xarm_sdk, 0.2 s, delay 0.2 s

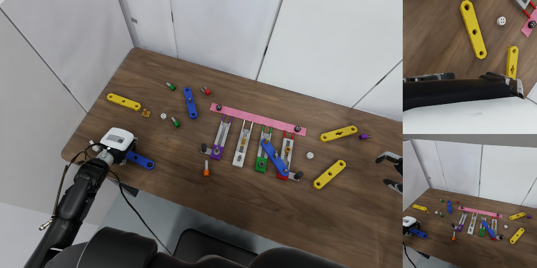R 419 -349 136, 15 32 -94, 79 53 31, 47, tips -49 124 171, -44 188 168, -39 122 101, -55 121 97, -76 122 92. L 270 441 13, -6 0 -100, 99 -14 -6, 43, tips 30 126 178, 28 186 176, 27 120 107, 46 120 106, 67 124 106. Camera 56 99 807, 42 13 -90, 31 -95 0
right.set_servo_cartesian([418.7, -348.8, 136.1, 161.7, -9.7, 127.1])
right.set_gripper_position(419)
right.move_thumb(-48.5, 124.3, 170.9)
right.move_index(-44.5, 187.8, 167.6)
right.move_middle(-39.2, 121.9, 100.5)
right.move_ring(-55.3, 121.4, 96.5)
right.move_little(-76.0, 121.6, 91.6)
left.set_servo_cartesian([270.3, 440.8, 12.8, -176.8, 0.3, 82.1])
left.set_gripper_position(388)
left.move_thumb(30.3, 125.8, 177.7)
left.move_index(28.4, 185.8, 175.5)
left.move_middle(27.4, 120.3, 106.9)
left.move_ring(46.2, 119.6, 106.3)
left.move_little(66.5, 124.0, 105.7)

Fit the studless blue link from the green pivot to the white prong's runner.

right.set_servo_cartesian([418.7, -348.6, 136.0, 161.7, -9.7, 127.1])
right.set_gripper_position(401)
right.move_thumb(-48.5, 124.4, 170.8)
right.move_index(-44.5, 188.2, 167.7)
left.set_servo_cartesian([271.6, 441.9, 25.1, -177.0, 0.0, 82.2])
left.set_gripper_position(128)
left.move_thumb(29.1, 131.8, 175.9)
left.move_index(27.1, 178.2, 174.3)
